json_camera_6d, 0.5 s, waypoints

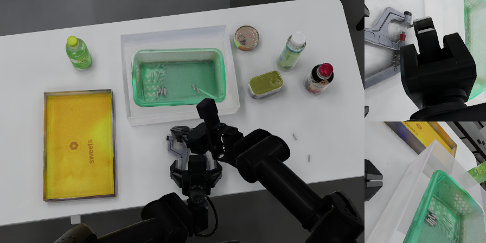R -17 33 1369, -75 -15 64, 61 -53 59, 3. L 40 115 1372, 0 -57 82, 100 0 -1, 105. Camera 1368, 0 -27 -96
{"right": {"position": [-0.017, 0.033, 1.369], "rotation": [-0.250, -0.834, -0.491, 0.610, -0.530, 0.589], "gripper": 0.003}, "left": {"position": [0.040, 0.115, 1.372], "rotation": [-0.006, -0.822, -0.570, 1.000, -0.002, -0.007], "gripper": 0.105}}

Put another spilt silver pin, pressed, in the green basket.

{"right": {"position": [-0.018, 0.037, 1.378], "rotation": [-0.250, -0.836, -0.488, 0.611, -0.527, 0.590], "gripper": 0.000}, "left": {"position": [0.040, 0.121, 1.378], "rotation": [-0.002, -0.824, -0.566, 1.000, 0.001, -0.005], "gripper": 0.106}}
